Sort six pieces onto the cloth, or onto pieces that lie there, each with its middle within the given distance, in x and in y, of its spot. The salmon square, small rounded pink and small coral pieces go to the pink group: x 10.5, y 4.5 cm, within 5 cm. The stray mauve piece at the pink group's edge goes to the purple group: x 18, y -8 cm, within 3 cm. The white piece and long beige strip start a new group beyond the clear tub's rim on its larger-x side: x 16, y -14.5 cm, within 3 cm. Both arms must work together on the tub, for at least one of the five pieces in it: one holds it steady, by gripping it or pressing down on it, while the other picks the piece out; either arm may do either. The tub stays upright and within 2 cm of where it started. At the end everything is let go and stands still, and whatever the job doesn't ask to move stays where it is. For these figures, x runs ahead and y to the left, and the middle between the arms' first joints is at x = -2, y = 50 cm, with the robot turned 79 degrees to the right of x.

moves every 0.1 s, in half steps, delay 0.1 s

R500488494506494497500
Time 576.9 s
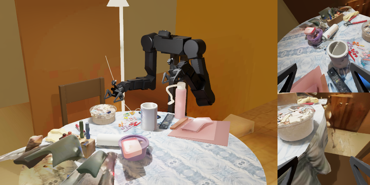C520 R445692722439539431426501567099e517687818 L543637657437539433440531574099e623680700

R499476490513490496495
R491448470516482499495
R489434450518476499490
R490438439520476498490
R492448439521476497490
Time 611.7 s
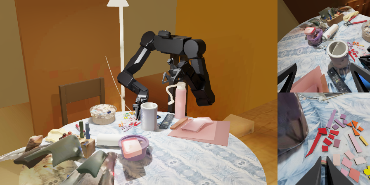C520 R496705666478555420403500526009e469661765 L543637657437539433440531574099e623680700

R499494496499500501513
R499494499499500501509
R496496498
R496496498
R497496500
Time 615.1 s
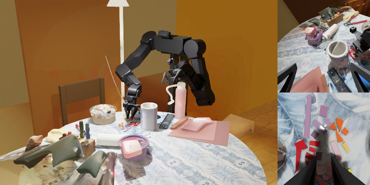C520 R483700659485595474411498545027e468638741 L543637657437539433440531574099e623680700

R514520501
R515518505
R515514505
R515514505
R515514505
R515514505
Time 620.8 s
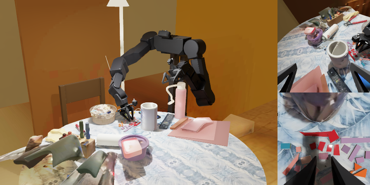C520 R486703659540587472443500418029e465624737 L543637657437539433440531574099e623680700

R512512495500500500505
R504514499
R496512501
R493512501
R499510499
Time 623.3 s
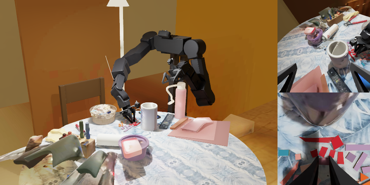C520 R490706659540588474444500417019e467625734 L543637657437539433440531574099e623680700

R480482499
R477484496
R479482495
R479482495
R479482495
R485486498
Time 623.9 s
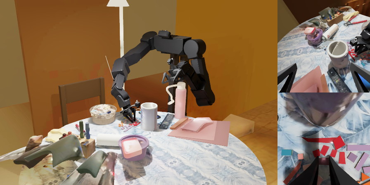C520 R490705659540588474444501417019e466625735 L543637657437539433440531574099e623680700

R490488495
R496490493
R497492494
R497496497
hold
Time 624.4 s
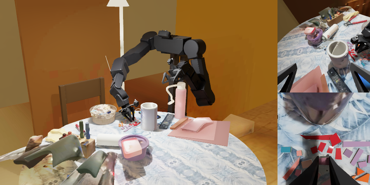C520 R488704659540587472443500418019e465624736 L543637657437539433440531574099e623680700

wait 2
R499490499500504500500
R499482496500506500500
R495480488499518499500
R485488481499532499500
R486496483500534497500
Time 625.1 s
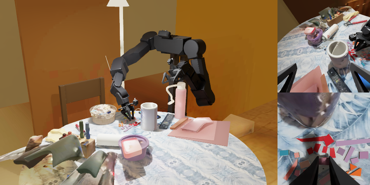C520 R486700656536588468434499425019e464625738 L543637657437539433440531574099e623680700

R493508487502534496500
R500516489502534496500
R499514490502532496500
R496512487502534496500
R494510484500534497500
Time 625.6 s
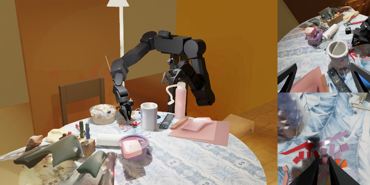C520 R481698649522587457413498450019e462628741 L543637657437539433440531574099e623680700

R499514484502532496500
R503516483502534496500
R505516479500534494500e524534494
R522512474500530494500
R525514471500530494500
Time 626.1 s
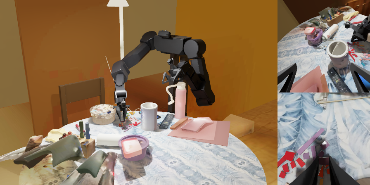C520 R473697644506587451401498483019e463632742 L543637657437539433440531574099e623680700

R518516472500530497500
R505522479501532499500
R508528485503528497500
R514526492503514497500
R519528496503506497500
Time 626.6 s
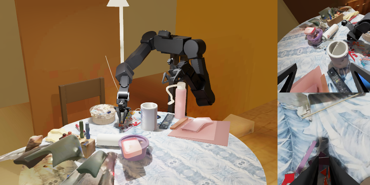C520 R472697638494586450400499510019e470635737 L543637657437539433440531574099e623680700

R514532501503506497500
R515532502
R523532504
R521530502
R521530502
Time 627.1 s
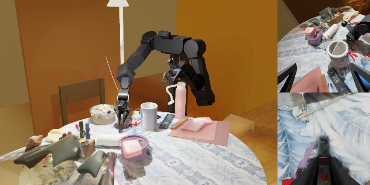C520 R471700637492586450401499514019e472635735 L543637657437539433440531574099e623680700

R523532504
R523528504
R523524504
R521518502
R521518502
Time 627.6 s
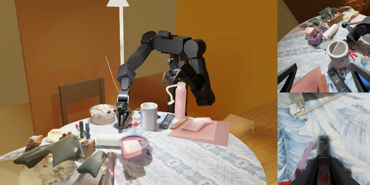C520 R471702637492586450401499514019e473636735 L543637657437539433440531574099e623680700

R521518502
R518514502
R510508502
hold
R501502501501500501514
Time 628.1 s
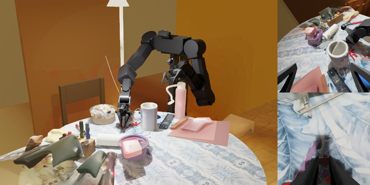C520 R473704637493587451401500513019e474637734 L543637657437539433440531574099e623680700

R500500500501500501513
R501500499500500500509
hold
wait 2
R500488500
R500476500
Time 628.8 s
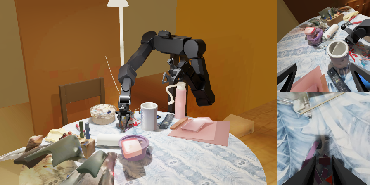C520 R473704637493587451401500514030e474636735 L543637657437539433440531574099e623680700

R496442501500502500500
R490412504501504499500
R463386516500506500500
R437372526500510500500
R423386544501510499500
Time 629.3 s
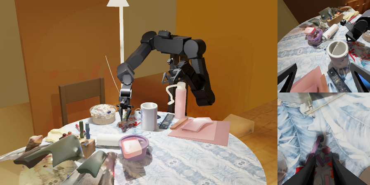C520 R474692641492590458402500517030e469634737 L543637657437539433440531574099e623680700

R422402554503508500500
R426428555503508500506
R429444550500508500506
R436452549500506500500
R455464531
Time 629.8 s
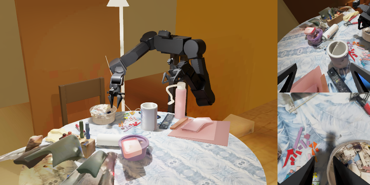C520 R459677653491593464403500524035e456628748 L543637657437539433440531574099e623680700

R448466532500506500500
R446468542501506499500
R432468550500508500500
R420474555500510500500
R427480554503508500500
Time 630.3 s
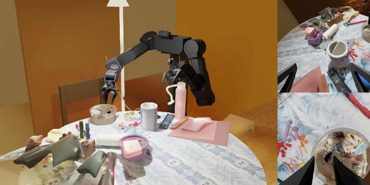C520 R449674663490594468404500528035e450626756 L543637657437539433440531574099e623680700

R449480536500506500500
R454486532500506500500
R455492534500506500500
R450504538501506501500e479480533
R449514539503508500500e482482530
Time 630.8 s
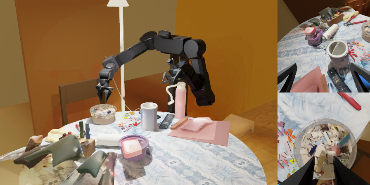C520 R440675671491595471405501532035e446625762 L543637657437539433440531574099e623680700

R458522531506506503500
R468522519
R476526512
R481528509
R487526509
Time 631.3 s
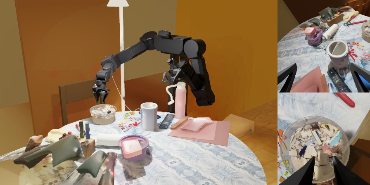C520 R434678673489595471406500534035e445624765 L543637657437539433440531574099e623680700

R493524507
R499520501
R500518500
R504520499e502496490
R501520499e503496489
